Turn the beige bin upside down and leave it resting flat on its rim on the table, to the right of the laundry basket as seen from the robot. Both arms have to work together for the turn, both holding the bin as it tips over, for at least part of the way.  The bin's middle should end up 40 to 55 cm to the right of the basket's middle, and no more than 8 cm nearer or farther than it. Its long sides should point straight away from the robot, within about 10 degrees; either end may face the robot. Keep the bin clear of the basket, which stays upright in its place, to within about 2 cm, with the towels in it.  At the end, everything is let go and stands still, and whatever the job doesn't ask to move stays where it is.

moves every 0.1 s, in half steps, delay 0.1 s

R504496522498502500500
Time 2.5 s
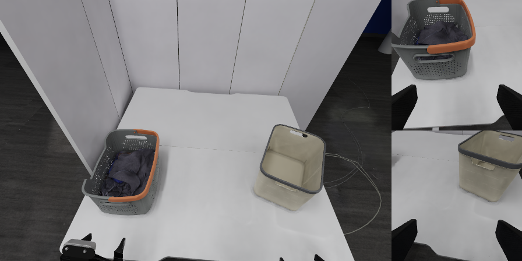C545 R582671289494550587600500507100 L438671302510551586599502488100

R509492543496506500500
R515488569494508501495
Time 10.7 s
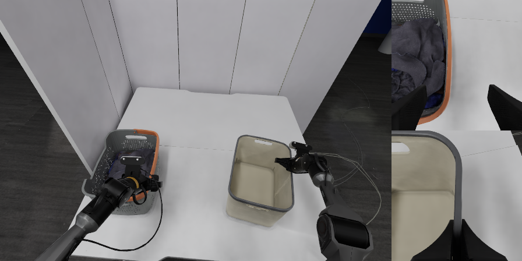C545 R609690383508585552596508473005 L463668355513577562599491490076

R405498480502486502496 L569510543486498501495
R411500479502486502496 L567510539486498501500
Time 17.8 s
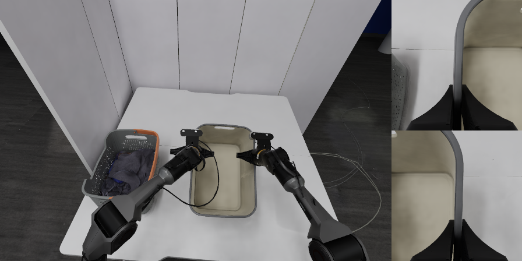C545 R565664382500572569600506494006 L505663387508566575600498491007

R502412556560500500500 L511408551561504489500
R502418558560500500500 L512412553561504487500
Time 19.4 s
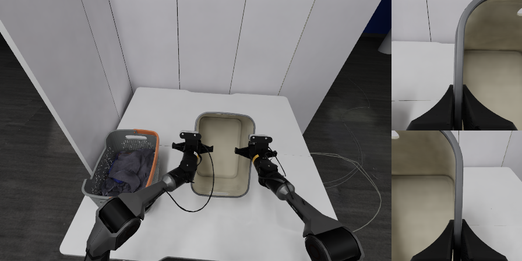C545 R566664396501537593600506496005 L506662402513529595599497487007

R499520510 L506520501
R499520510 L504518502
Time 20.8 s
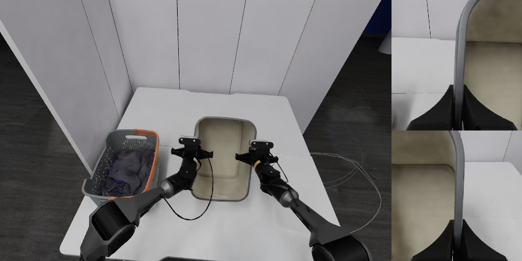C545 R566667387500542591600506497005 L505664392514532594599496487007

R490538425484500504500 L497540412484500502500
R491534431486500503500 L497538418484500502500
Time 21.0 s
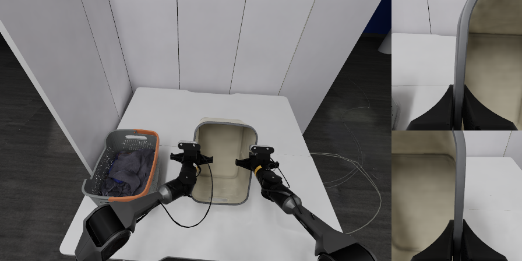C545 R565669380500545589600505498005 L505666386513535593599496487007

R493534430488502503500 L497538418484500502500
R493530430492502503500 L497538418484500500500
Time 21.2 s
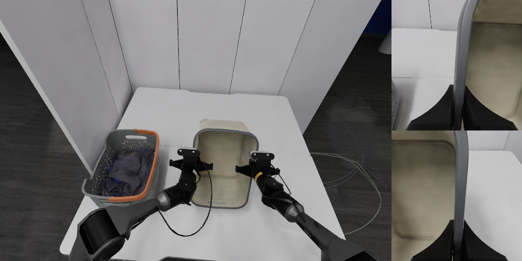C545 R565671374500549587600505497005 L504668380513538592599496488007

R495528434494502505500 L496534422484500500500
R496520446496502504500 L497530432486500499500
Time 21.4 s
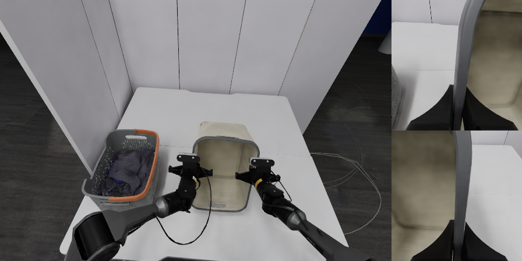C545 R564675368500551586600504497005 L504671373512542590599496488007

R496512460499502506500 L498524444490500499500
R497504470501502506500 L497516456492500499500
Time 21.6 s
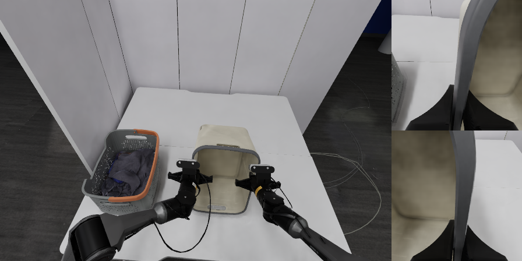C545 R564678363500553585600503497005 L504674369512545588599496488007

R495496476503502508500 L498508464494500499500
R494488485505502508500 L497502470
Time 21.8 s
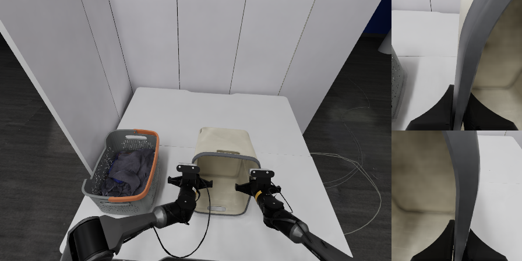C545 R564680360500554584600503498005 L504676366512547587599497488007

R495482492505502508500 L498494480
R496478496507502507500 L498492484500500496500
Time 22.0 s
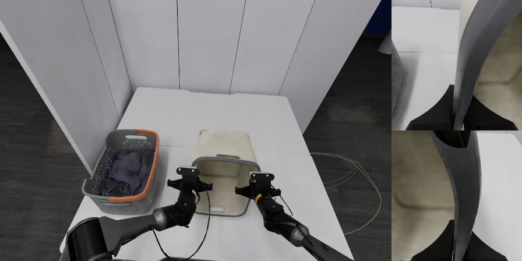C545 R564681359501555583600503498005 L504677364512548587599497488007

R496478496507502509500 L498490484
R493480493507502509500 L498492480498500496500
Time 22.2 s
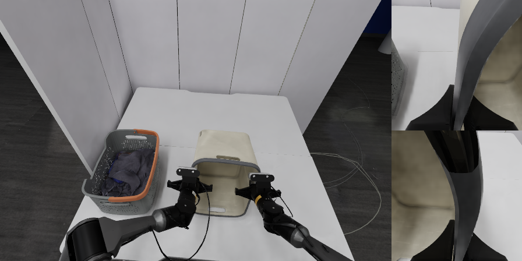C545 R564681358501555584600503497005 L504677363512548587599497488007

R493482493505502510500 L498494478
R493482495505502508500 L498494480
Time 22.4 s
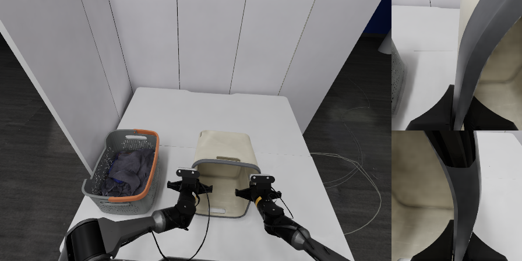C545 R564681357501555584600503497005 L504677362512549587599497488007

R494482499505502508500 L496494484
R494482503505502510500 L497494488
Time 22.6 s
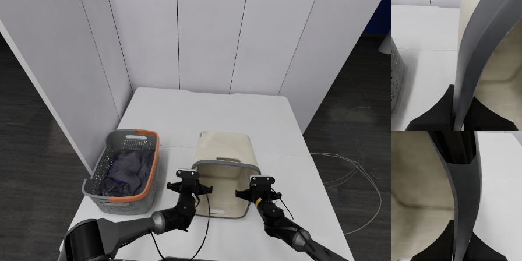C545 R564681356501554584600502497005 L504677361512549587599497488007

R494482505505500510500 L499494490
R494482505505502510500 L497494492
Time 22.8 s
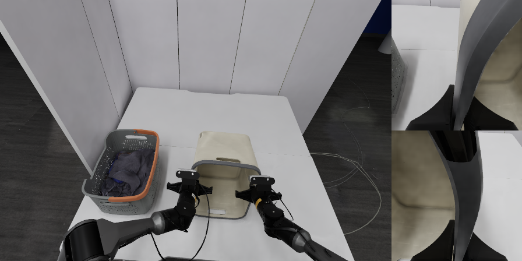C545 R564681356501554584600502497005 L504677361512549587599497488007

R494480505505502510500 L497494492
R497482506505502508500 L497494492
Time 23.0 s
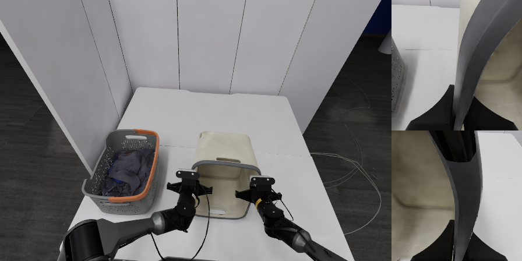C545 R563681356501554584600503497005 L503677361512549586599497488007

R497482506505502508500 L499494494
R499484506505502506500 L500494496
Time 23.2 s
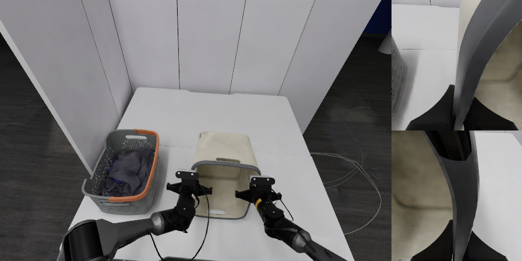C545 R563681356501554584600504497006 L503677361512549586599496488007

R499486506505502506500 L500494496
R499486506 L500494498
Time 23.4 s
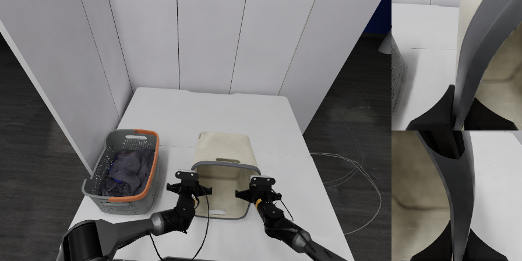C545 R563681356500554584600505496006 L503677360512549586599496488007

R500488504 L502494500
R500490504 L502494502
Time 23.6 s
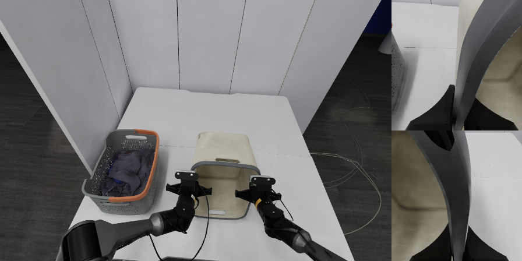C545 R563681356500554584600505496006 L503677360512550586599495489007

R500490504 L502494502
R500490504 L502494502
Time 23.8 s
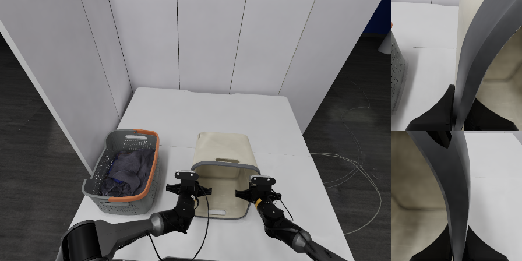C545 R563681356500554584600506496006 L503677360512550586599495489007

R500492502 L502496502
R500492502 L502496502
R498492502 L502496502
R500492502 L502496502
R500494502 L502496502
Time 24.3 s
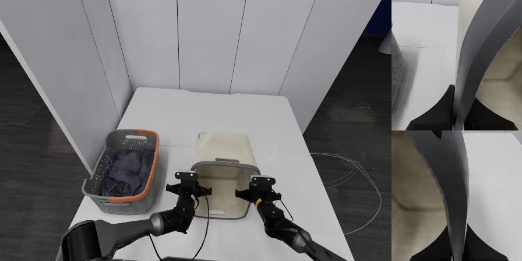C545 R563680356500553584600506496007 L503677360512550586599495489007

R500496502 L502496502
L502496502
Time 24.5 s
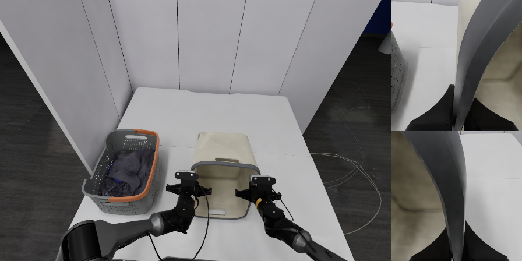C545 R563680356500553585600506496007 L503678360512550586599495489007

L500496502
L500496502
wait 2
R500500500500500500524 L500498502500500500524
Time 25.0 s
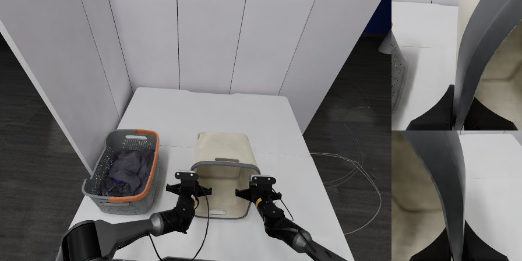C545 R563680356500553585600506496007 L503677360512550586599495489007

R500500500500500500524 L500498502500500500524
R502510496497496494513 L494500503500498502513
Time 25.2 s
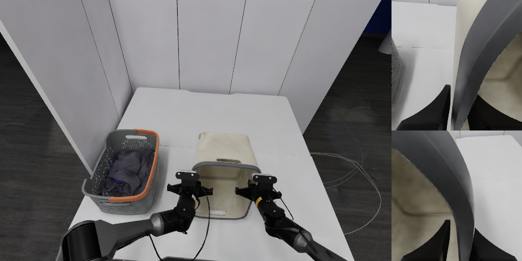C545 R562676358499550587599512495029 L506677359516550585599493486029

R503528492493496489500 L483504506500494504500
R505530491493496489500 L483504506500494504500
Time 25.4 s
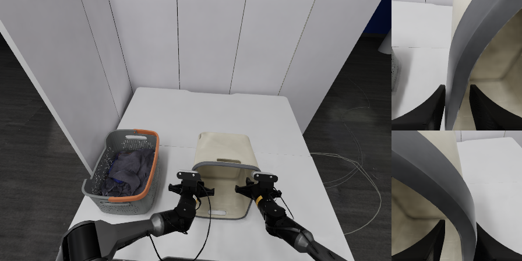C545 R562676357497550587599512496029 L506677359516550585599493486030

R505526493493498491500 L485504506
R505508475495500492500 L486494483
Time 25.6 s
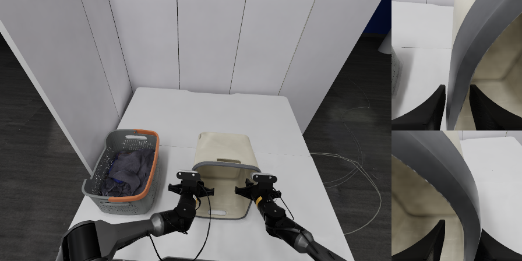C545 R562677357498551586600509497029 L505676359515549586599493486030

R502490458495500494500 L490482461
R502458439493498509515 L494456440493502491515
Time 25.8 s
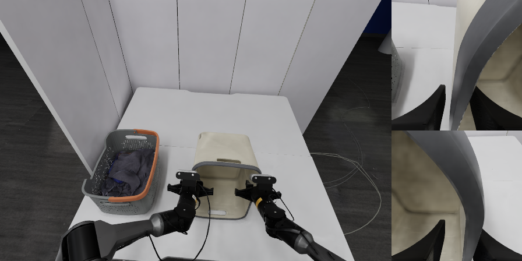C545 R562678354498552585600507499029 L504675358513549586599494488030

R505430431490498523515 L498436428486506479515
R502410445486494536527 L500420442478510468526
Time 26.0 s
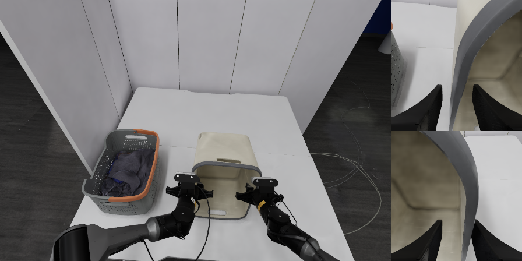C545 R562673349494554584599511499043 L504670352517551585599489487044

R500398464482490542520 L504410459476510462520
R499392486483488544529 L512402485475512458529
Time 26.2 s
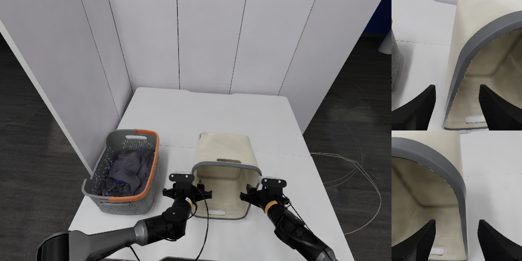C545 R563665345488557581598522499062 L503663348523554581597479487063

R494390501483484546520 L516398502475514458520
R490398523483484546527 L519406528475516458527
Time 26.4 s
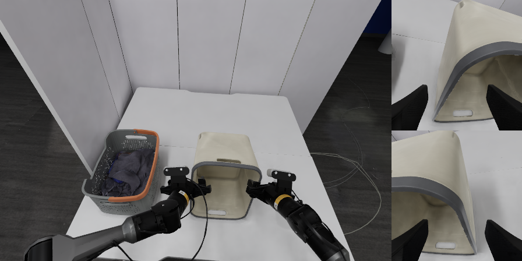C545 R563656345479559578594534500081 L503655348530557576593467488082

R486406542483482546519 L523414546477516456518
R483446564483482544510 L525444564479516458509
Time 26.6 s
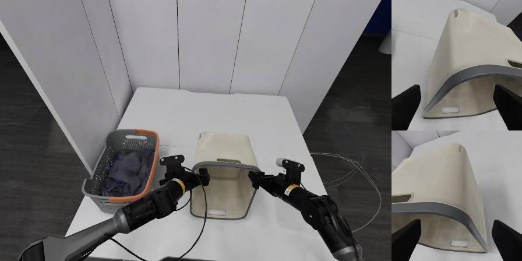C545 R563647349468559574589546502098 L504647352539559571588455488099

R482476576482484542500 L530474575482514460500
R485494566487488534500 L527496565485512469500
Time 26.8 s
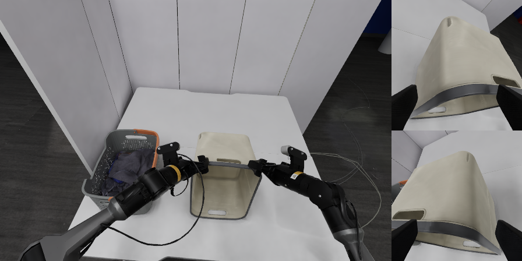C545 R562645355458558570583556503099 L505644357548558566582445489099

R489502568487488534500 L526504572487510469500
R492502573488488536500 L522504578486510467500
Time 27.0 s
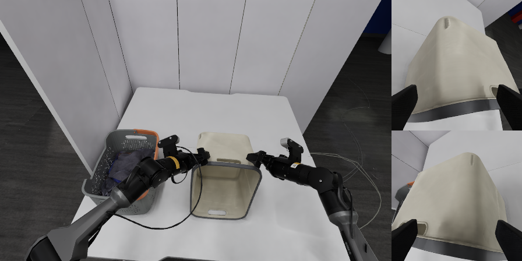C545 R561646360452557566578563502099 L507646362554558561578439490099

R493502565489490531500 L518500571489508469500
R493508567493492527500 L516506575491506473500
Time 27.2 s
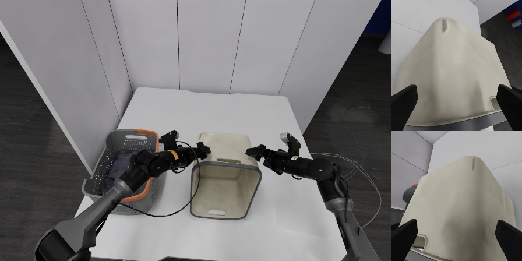C545 R561647367445555563572570501099 L508647368560556557572432491099

R494512571494494523500 L514512579494504479500
R496514575494494521500 L514516579494504481500
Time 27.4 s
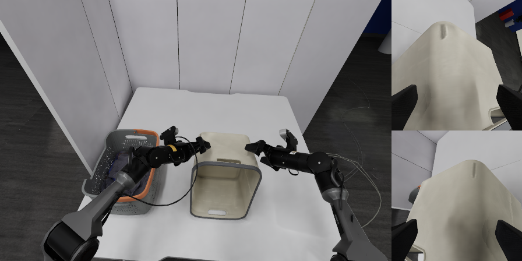C545 R560648372441553561568574501099 L509648374565554554568427492099

R495518569496496515500 L512522573497502488500
R494516555499498508500 L513522561499500492500
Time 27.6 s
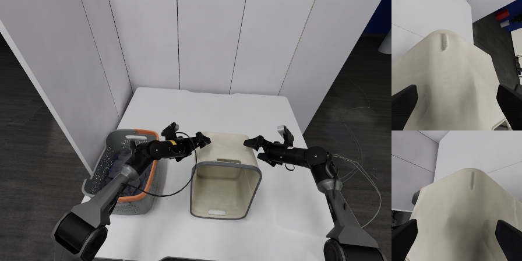C545 R560651378438552559565576500099 L510650380567552553565424493099

R493514545 L511520549
R492508537 L508516541
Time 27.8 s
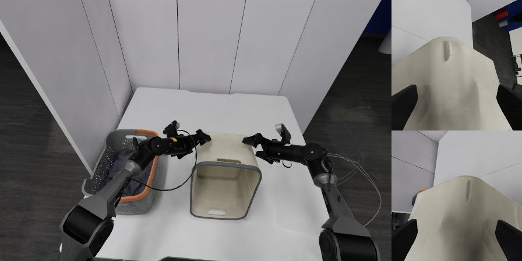C545 R560653382438553558564577499099 L511652384568552552564424493099

R493504533 L506510538
R495498525 L503504528
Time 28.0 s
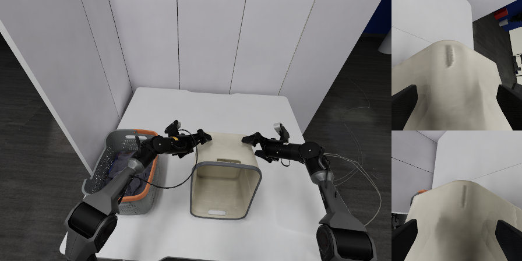C545 R560655384438553558564577499099 L512654386568552552564424493099

R494496521 L503504524
R492496521 L503504524
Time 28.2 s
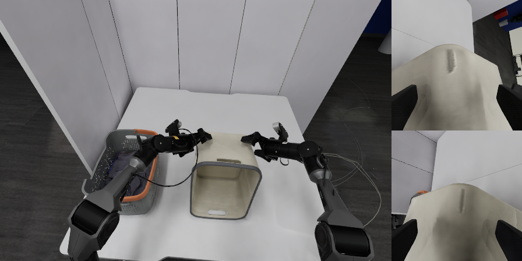C545 R560655385438553558564577499099 L512654387568552552564424493099

R492496523 L503506526
R492498523 L503506526
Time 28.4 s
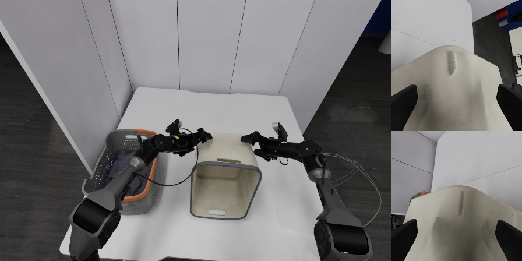C545 R560656386438553558564577499099 L512655388568552552564424493099

R492498523 L503506526
R494496519 L502504522
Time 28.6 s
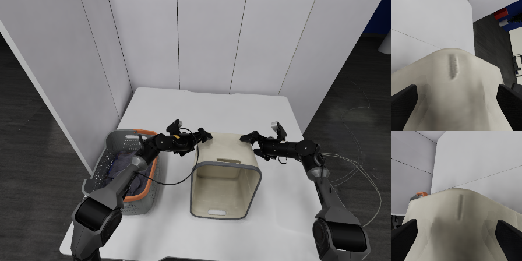C545 R559657388438553558564577499099 L513656389568552552564424493099

R494494515 L500500518
R495490511 L499498514
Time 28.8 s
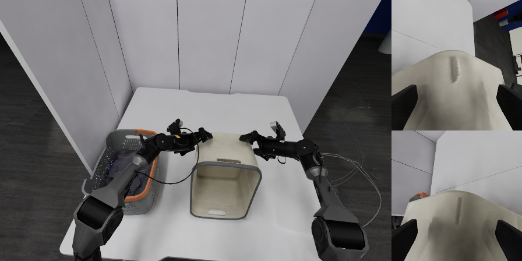C545 R559658388438553558564577499099 L513657390568552552564424493099

R495490509 L499496512
R495488507 L499498512
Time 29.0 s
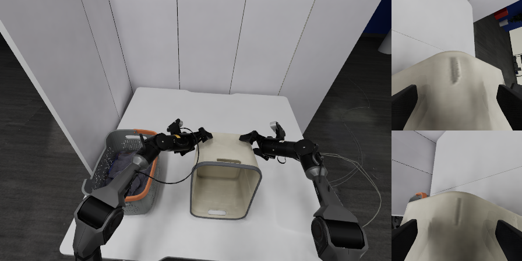C545 R559658389438553558564577499099 L513656390568552552564424493099

R495490507 L499498512
R497490506 L499498510
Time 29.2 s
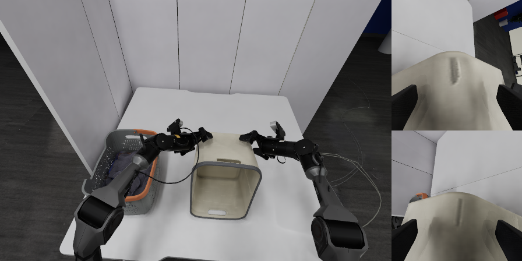C545 R559657389437552558564577500099 L513657391568552552564423493099

R498494504 L499496508
L498496504
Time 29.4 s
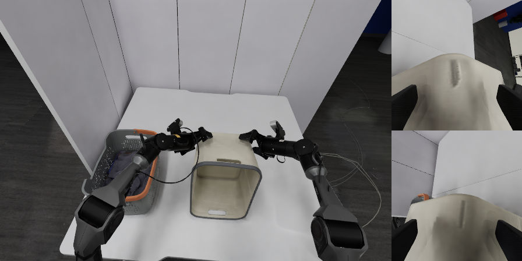C545 R559656389437551559563578500099 L513656391568551553564423493099

hold
hold
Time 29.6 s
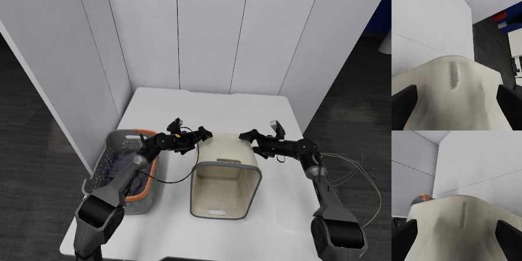C545 R559656389437551559563578500099 L513656392568551553563423493099

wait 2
R487500493 L517500494500502500500
R473502489 L539500490
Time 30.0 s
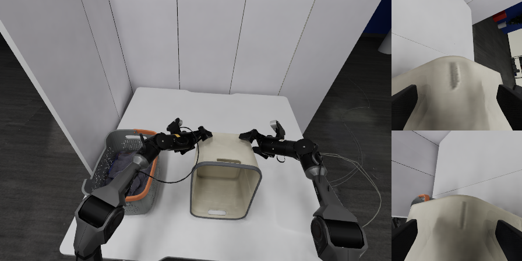C545 R558656390437551559563578500099 L513656392568551553563423493099

R448502481 L560500481
R431498475 L579502469
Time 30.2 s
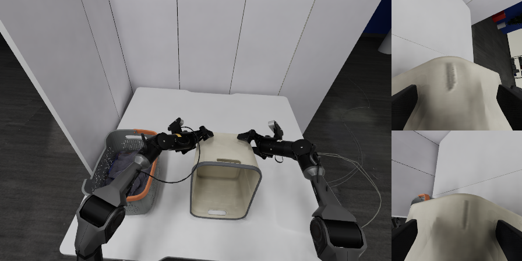C545 R557657390439551560564577500099 L515656392567550554564424492100

R429494471498500502500 L575502466498504500500
R426490468498494504500 L572498460498508498500
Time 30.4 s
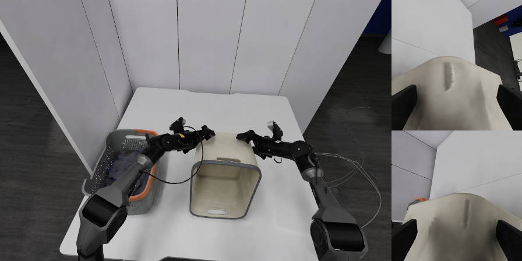C545 R557657391444551565567574499100 L516656394564551558566426492100

R428474465501490508500 L570484456501512494500
R430460465507486509500 L568470457505512493500
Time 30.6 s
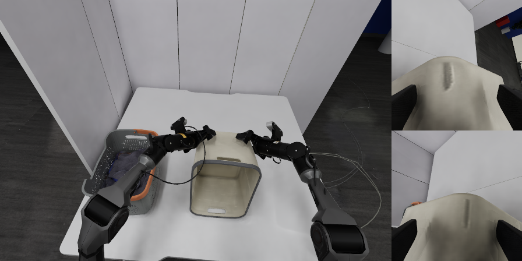C545 R557657391446551567568573499100 L516656394563551559568427492100

R428428469521486510500 L566438461521514492500
R429398471535484508500 L567408465535514490500
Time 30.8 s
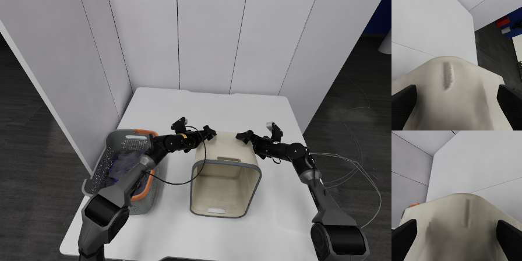C545 R557657391448550569569572500100 L517655394563550560568428490100

R428378484545484507500 L566388477545516489500
R429372492549482509500 L565376483549516487500
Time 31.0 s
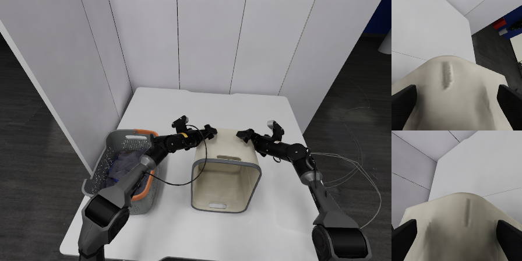C545 R558650393449542575571570509100 L517650397563544564569430480101

R426402484533482511500 L564402473533516486500
R425432472517480510500 L559434466517514486500
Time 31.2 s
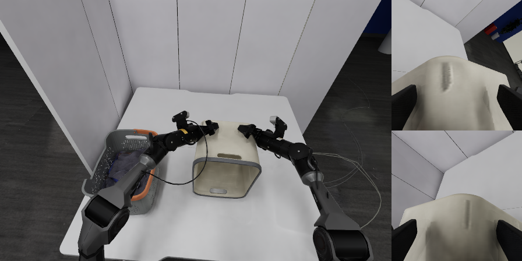C545 R558643396450533580572568517100 L518642399564534569568434469101

R422456464503478512500 L556466458503512488500
R421466460499476510500 L557480454497514490500
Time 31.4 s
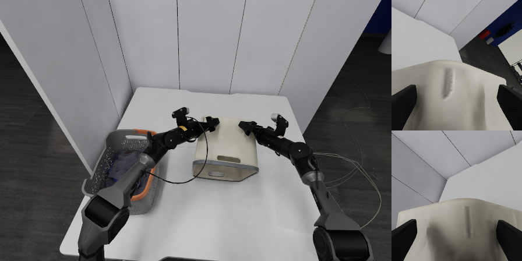C545 R558642397451531581572568518100 L518639399565531570567434467101

R421466458499476510500 L557484452495514490500
R421468458499476510500 L557486452495514490500
